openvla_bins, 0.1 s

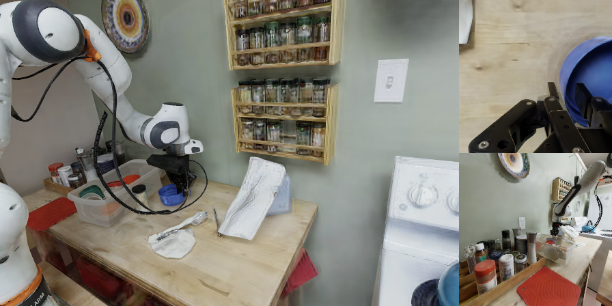R -182 151 993, 0 91 42, -85 -23 48, 26. Camera 524, -8 -93 -35

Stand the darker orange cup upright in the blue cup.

122 111 124 127 126 127 78
